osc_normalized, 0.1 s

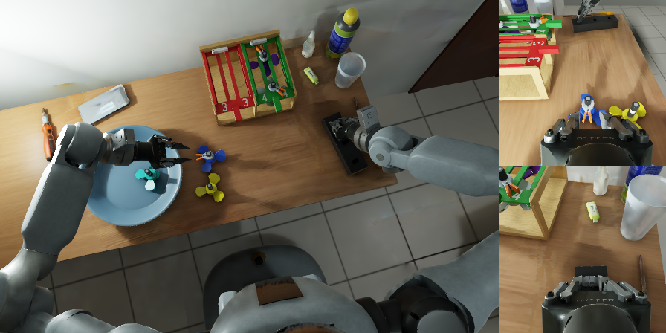R 495 -301 44, 56 11 -82, 21 -98 1, 25. L 463 156 102, 0 -71 -70, -100 0 0, 33. Camera 160 34 1109, 22 -4 -97, -19 -98 0

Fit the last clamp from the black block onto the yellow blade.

[0.001, -0.002, 0.045, 0.000, 0.000, 0.000, 1.00, 0.000, 0.000, 0.000, 0.000, 0.000, 0.000, 0.34]
